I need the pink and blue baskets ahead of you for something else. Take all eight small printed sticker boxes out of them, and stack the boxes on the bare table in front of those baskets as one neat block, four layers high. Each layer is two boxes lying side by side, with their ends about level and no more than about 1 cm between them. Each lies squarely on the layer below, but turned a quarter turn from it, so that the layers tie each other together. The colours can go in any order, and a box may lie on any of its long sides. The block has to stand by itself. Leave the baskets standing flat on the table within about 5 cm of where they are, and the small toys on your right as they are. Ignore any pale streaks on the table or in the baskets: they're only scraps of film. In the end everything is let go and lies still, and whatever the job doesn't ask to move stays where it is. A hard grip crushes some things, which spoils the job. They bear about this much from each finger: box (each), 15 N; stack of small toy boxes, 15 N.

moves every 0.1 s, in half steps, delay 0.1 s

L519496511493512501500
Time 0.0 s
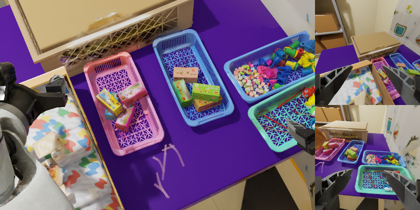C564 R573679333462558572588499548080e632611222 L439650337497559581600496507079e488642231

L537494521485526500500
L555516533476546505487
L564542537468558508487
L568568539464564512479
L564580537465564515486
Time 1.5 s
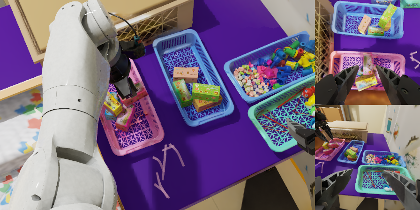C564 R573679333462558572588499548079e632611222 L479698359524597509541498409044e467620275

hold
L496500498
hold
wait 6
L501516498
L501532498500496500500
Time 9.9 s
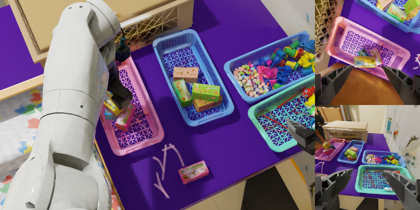C564 R573679333462558572588499548079e632611222 L466699352504600501573498432076e465621273

L500502504
L505498502
L507498503
L507498503
L505498502
hold
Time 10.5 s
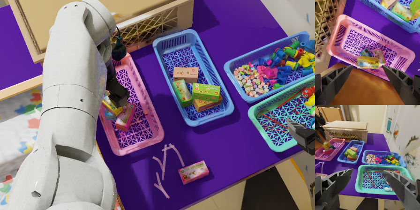C564 R573679333462558572588499548079e632611222 L465700353504600501574498433076e467620276

hold
hold
L502514501
L504530500503502499500
L505536498
L504540495
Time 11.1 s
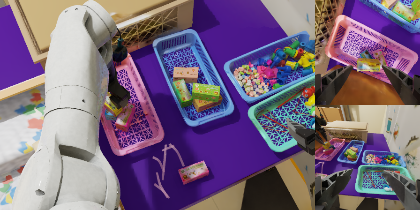C564 R573679333462558572588499548079e632611222 L465704354505600502573498432076e468621276

L503526497501502498495
L502514496500500500495
L498506499500500500494
L499504497500500500494
L500502500500500500494
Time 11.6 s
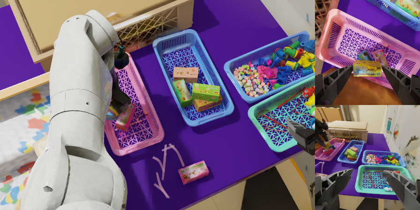C564 R573679333462558572588499548079e632611222 L466708354506600503573498432069e470621276

L498502499500500500494
L498502499500500500494
L500500500500500500494
L500500500500500500495
hold
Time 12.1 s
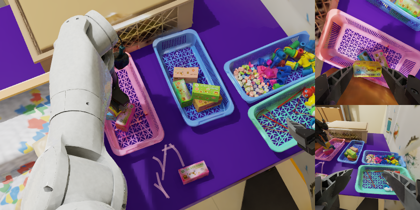C564 R573679333462558572588499548079e632611222 L466708354506600503573498432060e470622276

hold
L507486494499510502500
L514472489499522502500
L531470474501548503495
L547474462500566504507
L560478452500574504500
